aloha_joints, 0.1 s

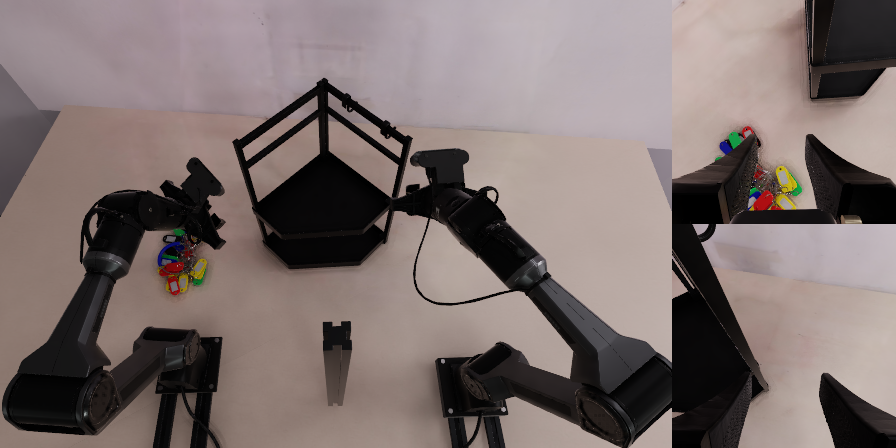R joints 31 65 -56 -25 45 36, 289 -162 278, 71 14 -69, 19 -98 -1, 53. L joints -2 56 -47 -11 56 47, 247 254 201, 47 -19 -86, -65 -74 -19, 38. Camera -162 -24 911, 50 3 -87, 8 -100 1
[-0.032, 0.971, -0.817, -0.184, 0.973, 0.816, 0.38, 0.538, 1.128, -0.977, -0.441, 0.790, 0.634, 0.53]

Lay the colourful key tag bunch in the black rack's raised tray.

[-0.151, 1.111, -0.765, 0.238, 0.920, 0.540, 0.30, 0.279, 1.056, -0.924, -0.103, 0.691, 0.165, 0.54]
